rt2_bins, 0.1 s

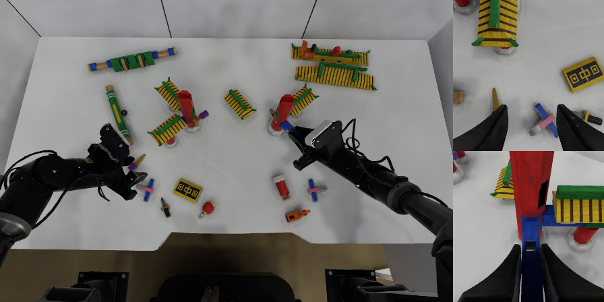R 374 -174 71, 65 57 -51, 66 -75 1, 16. L 277 208 105, 27 -40 -88, -75 -66 7, 44. Camera 121 4 750, 29 0 -96, 0 -100 0

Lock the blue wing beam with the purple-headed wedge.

0 128 128 128 128 128 128 255 129 134 117 132 129 134 141
